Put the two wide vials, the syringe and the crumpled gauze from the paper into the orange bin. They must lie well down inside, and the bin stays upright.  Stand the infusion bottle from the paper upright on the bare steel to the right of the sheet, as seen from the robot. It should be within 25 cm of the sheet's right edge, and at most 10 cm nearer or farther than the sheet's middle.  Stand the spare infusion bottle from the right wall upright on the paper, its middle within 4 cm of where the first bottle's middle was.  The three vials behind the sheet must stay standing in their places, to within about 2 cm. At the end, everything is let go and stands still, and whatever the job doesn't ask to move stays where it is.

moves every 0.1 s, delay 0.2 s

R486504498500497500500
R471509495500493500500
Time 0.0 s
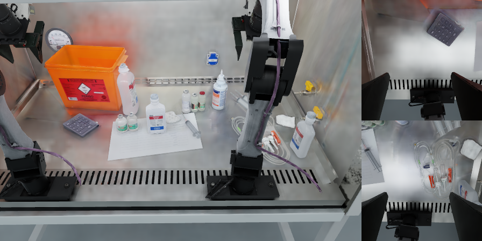C540 R560596440501588547600498502087 L381598435497589546600502501087

R461510493500491500500
R471501492503494500500
R473499492504495500500
R469502492504494500500
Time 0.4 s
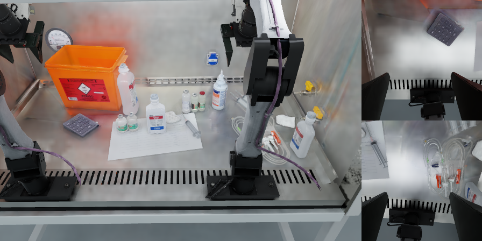C540 R550601439496590543599499511087 L381598435497589546600502501087

R462505491503492500500
R473502492503495500500
R474502493503495500500
R470503493503494501500
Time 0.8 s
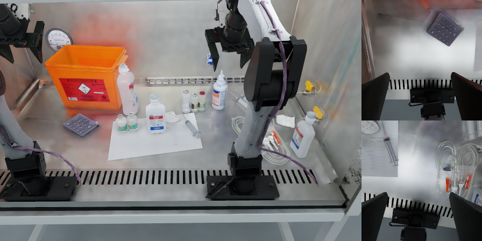C540 R539604438492590543598499521087 L381598435497589546600502501087

R462505491503492501500
R473502493503495501500
R474502493503496501500
R470503494503495501500
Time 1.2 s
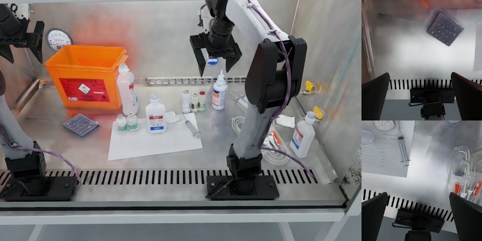C540 R528607436487590541595499530087 L381598435497589546600502501087

R462506492503492501500
R473504494502495501500
R474506495501496500490
R469508496501495500490
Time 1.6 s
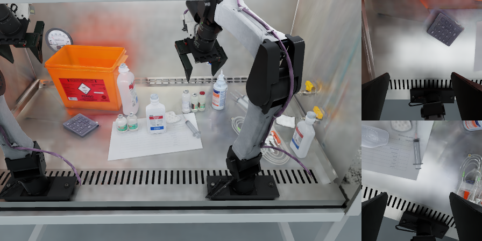C540 R516610434483589541592500539087 L381598435497589546600502501087

R461513495501492500494
R472511496500495499500
R473511497500495499490
R469511498501494500490
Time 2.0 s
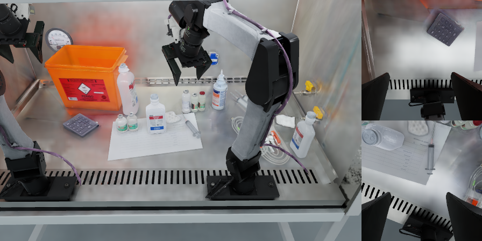C540 R505613432479589540588500547078 L381598435497589546600502501087

R463513497500492500494
R473512496499494499500
R477511498500496499492
R478508500501497501492
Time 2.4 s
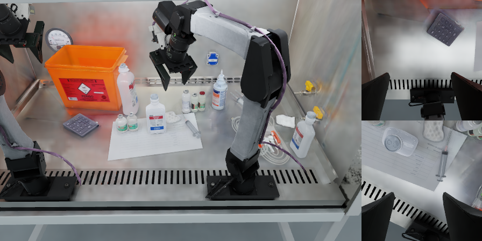C540 R495617431476590537584500554068 L381598435497589546600502501087

R479508501501497500500
R483509500501497500500
R486507501501497500500
R491503501
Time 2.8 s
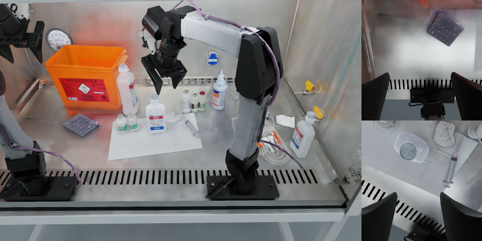C540 R488620430474590536581500558061 L381598435497589546600502501087

R493505501
R492506502
R492507502
R492508502
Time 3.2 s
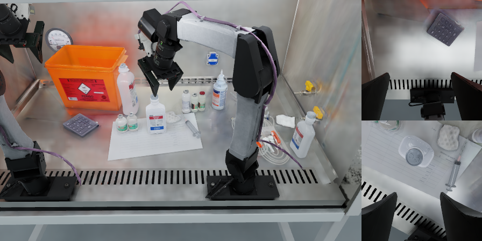C540 R486622430473590536580500559061 L381598435497589546600502501087

R492508502501499499500
R494506502
R497504501
R498502501
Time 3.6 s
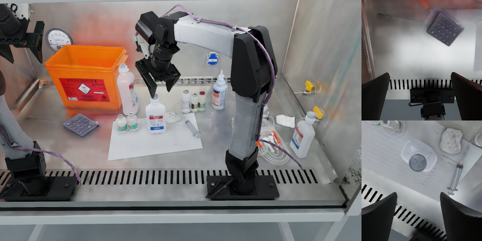C540 R484624431473590536580500560061 L381598435497589546600502501087

R498502501
R498501501
R498501501
R498501501
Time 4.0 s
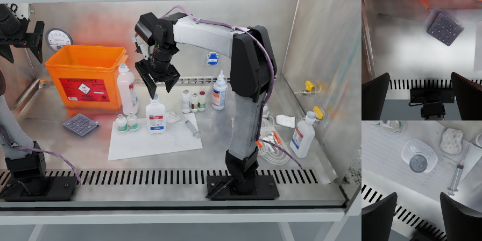C540 R484624431473590535580500560061 L381598435497589546600502501087

hold
hold
hold
hold
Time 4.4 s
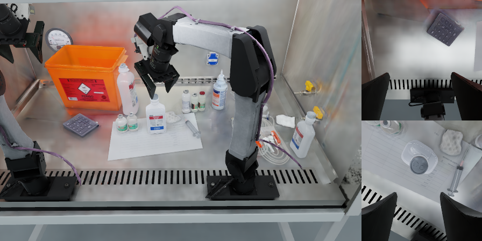C540 R483624431474589536580499560061 L381598435497589546600502501087

hold
R495513506
R490525512
R493525510
R496524508498499498500
R495520509
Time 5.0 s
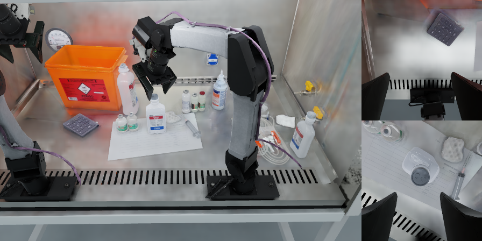C540 R480629434473589537580499560061 L381598435497589546600502501087

R495518509
R497518506
R500511504498499500492
R501504502499499500492
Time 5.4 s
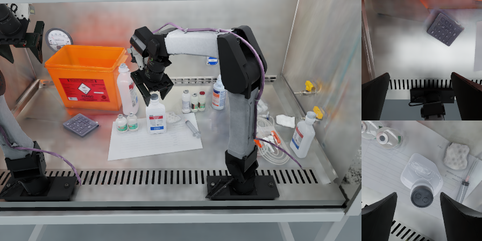C540 R478636436473589537579499561061 L381598435497589546600502501087

R502500502499499501495
R502499502
R502500502
R502500502
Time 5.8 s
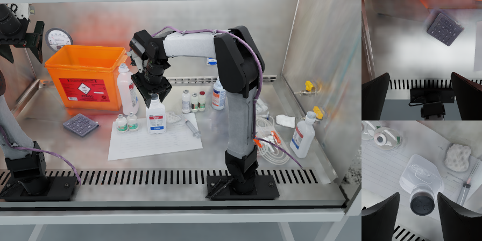C540 R477638437474589536579499561053 L381598435497589546600502501087

R502499501499500500460
R500499500500500500460
R500499500500500500465
R500499500500500500473
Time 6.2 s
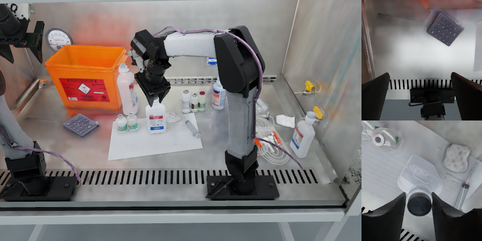C540 R478638437474589536579499561032 L381598435497589546600502501087

R500499500500500501473
R499499500500500501473
R500490499
R500481499
R499467500
R495455504502500502490
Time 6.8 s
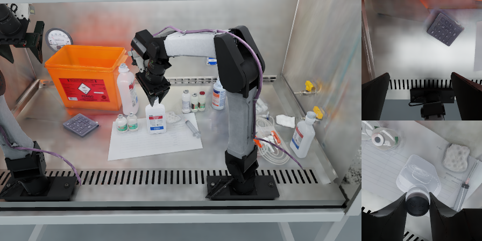C540 R479638437474590535579499561028 L381598435497589546600502501087

R490458509505500505490
R490470510506500506490
R494483506504500504490
R495486505503500503490
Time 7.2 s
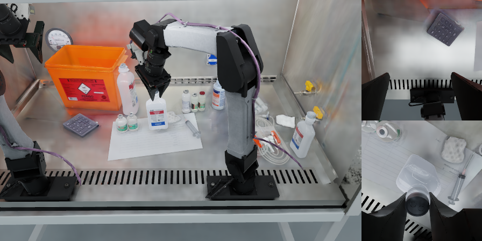C540 R479631436476591533579499561028 L381598435497589546600502501087

R495486505503500503490
R495486505503500503490
R496487505503500503490
R498492503
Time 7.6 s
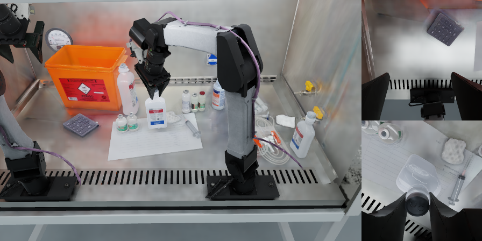C540 R479630436475591533579499561028 L381598435497589546600502501087

R499495501
R500497501
R500497501
R500498501
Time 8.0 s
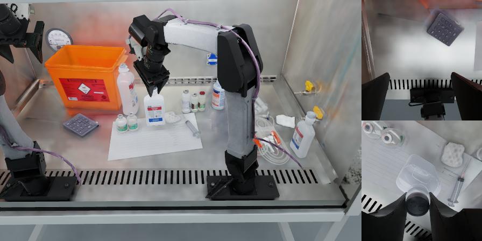C540 R478628437473590535579500561028 L381598435497589546600502501087

R500498500
R500498500
R500498500
R500498500
R500498500
R500498500
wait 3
R515497498501506500490
R530497496501512500490
R543497493500516500490
R549500491500519499490
R550504491499519498490
R550508489498519497490
R551509490498520497490
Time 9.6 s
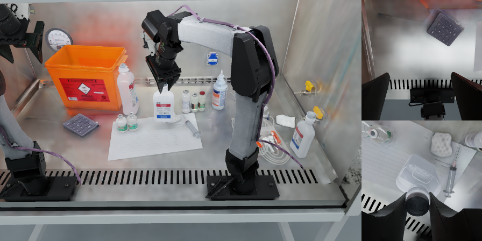C540 R489623436476588540587501550028 L381598435497589546600502501087

R551508490498520497490
R550508490498520497490
R549509489498519497490
R549510489498519497490
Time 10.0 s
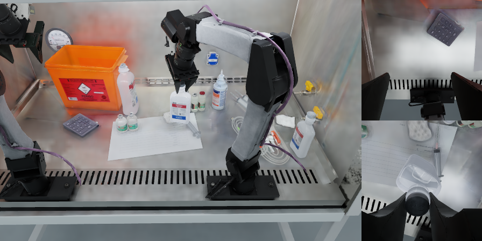C540 R504622433483588544594501533028 L381598435497589546600502501087

R549510489497519497490
R549511489497519497490
R549512489497519497490
R548514488497518496490
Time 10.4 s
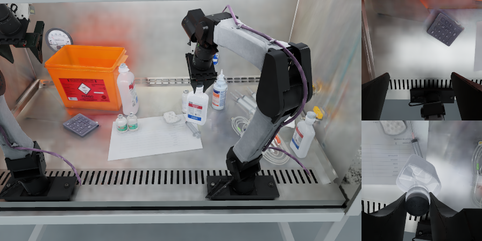C540 R519621431492588547599502514028 L381598435497589546600502501087

R547517488496518496490
R546519488496517497490
R534519490495512497490
R525521490495509497490
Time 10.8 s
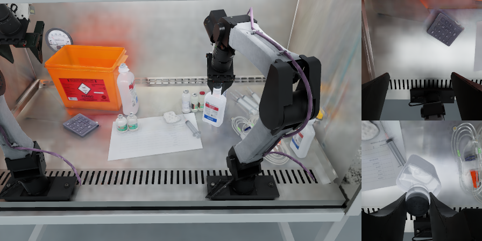C540 R535621428501588548600502493028 L381598435497589546600502501087

R519524491495506497490
R516530491495505498490
R512530494496503498490
R508530493496502498490
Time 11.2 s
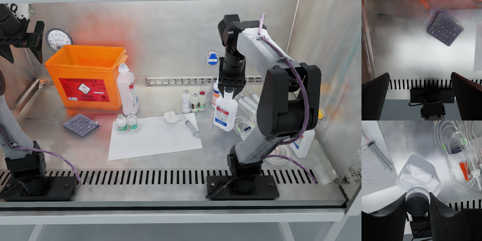C540 R543624426507588547598501482028 L381598435497589546600502501087

R505524493496501498490
R503522493496500498490
R503520495496500499490
R503522495496500499490
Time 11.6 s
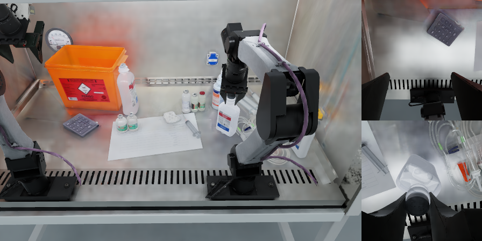C540 R545629426509588547598501480028 L381598435497589546600502501087

R503523494496500498490
R502523494496500499490
R502522493496500499490
R502519494496500499490
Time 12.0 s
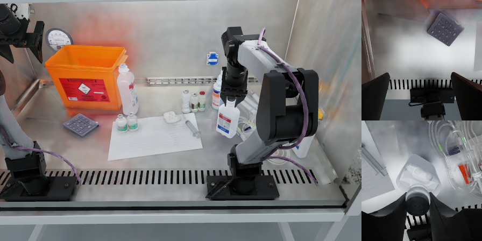C540 R545632426509588547598501479028 L381598435497589546600502501087

R502516493496500499490
R502514494496500499490
R502514494496500499490
R502514494496500499490
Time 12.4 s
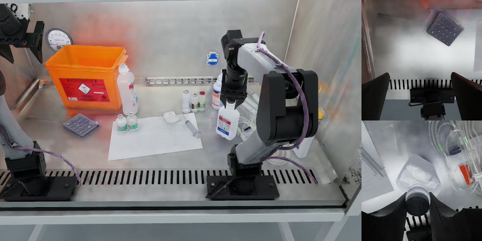C540 R545634426509588547598501479028 L381598435497589546600502501087

R501514494496500499490
R501511495496500499490
R501506497
R500503499
R500503499
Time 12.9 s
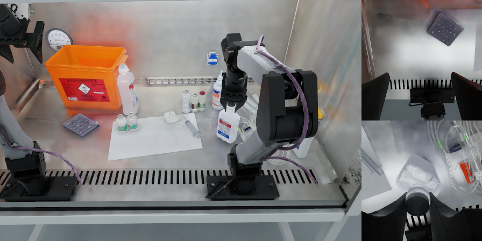C540 R546637425509589545598500479028 L381598435497589546600502501087

R500503499
R500502500
R500502500
hold
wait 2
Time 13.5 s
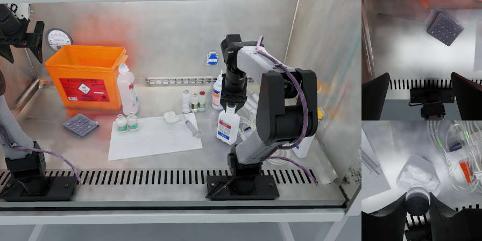C540 R546637424510589544598500479028 L381598435497589546600502501087

R500500500500500500531
R500500500500500500531
R500500500500500500526
hold
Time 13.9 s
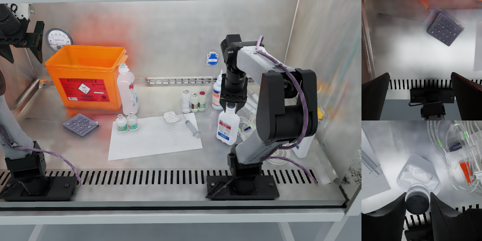C540 R546637424510590544598500479044 L381598435497589546600502501087

hold
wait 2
R501489499501501500500 L514506501500499499500
R501478497 L528512501500498498500
R501467497502502500500 L538516501500496497500
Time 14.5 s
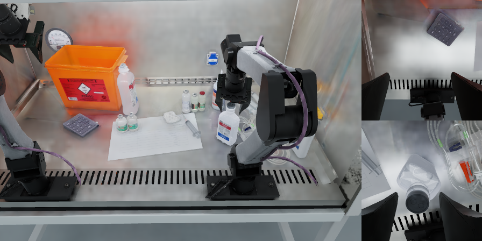C540 R546637424510590543598500479058 L382598435497589545600502501087

R500469502504503500500 L529508498501495498500
R503473502504505500500 L527506497502493498500
R505475500503507500500 L530509498502492498500
R506472501504508500500 L537513499501492498500
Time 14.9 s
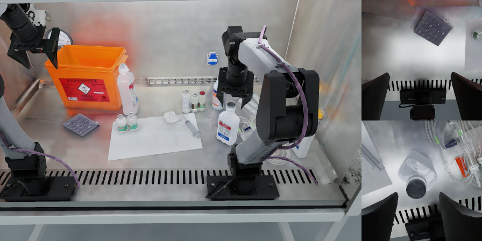C540 R546630423511590543598499478058 L392604436500590543600500501087

R505477503504506500500 L527509498501492498500
R508481502503507500500 L526509499502492498500
R511483500503509500500 L529510500503492498500
R513481501503510500500 L537513500502492498500
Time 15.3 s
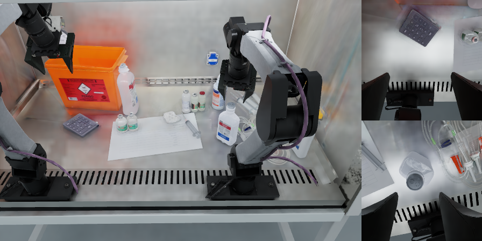C540 R547624423513588545597499474058 L403608436500591542600498504087

R510484501503509500500 L526508499502492498500
R513486500503509500500 L526509500502492498500
R516487498503510500500 L529513502501492498500
R520486496504511499500 L537517502500492498500
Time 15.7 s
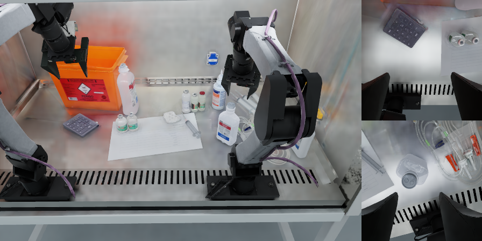C540 R550620423516587546594500467058 L414612436500590543600496508087

R515486497504508499500 L527515502500493498500
R519486493505508499500 L527516503500492498500
R525486491505509499500 L530515503501492498500
R529486488505510499500 L537518503500493498500
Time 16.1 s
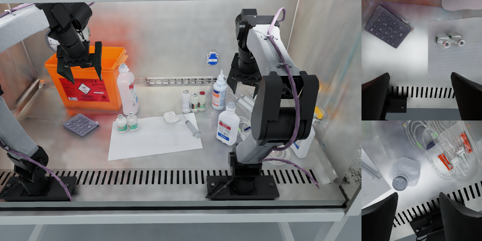C540 R556618422521587545591500458058 L425616436501590543599494512087

R520488490504506499500 L527516502499493499500
R518491489503504499500 L527516502500493499500
R521492487503503499500 L530516503501493499500
R525493485503504499500 L537519503501493498500
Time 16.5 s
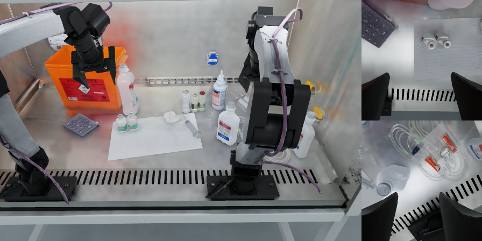C540 R565616419529584545585500447058 L436621436501591542598492516087

R517495488 L527515502500494499500
R514498490502500500500 L527514503501493498495
R516500490502500500500 L532513504502493498495
R519501487503501499500 L539515505502494497500
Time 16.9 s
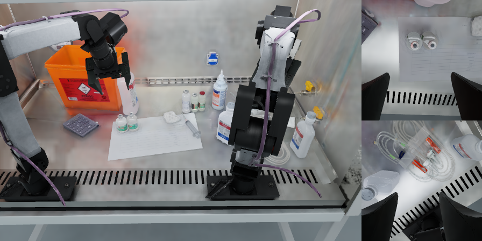C540 R573614414534583545580499440058 L446627436501591541598491519086

R512502489 L531510505502495498500
R511503490501498500500 L531506507503494497490
R514503490501499500500 L536505508505494496490
R518504488502501500500 L543509508504494496494
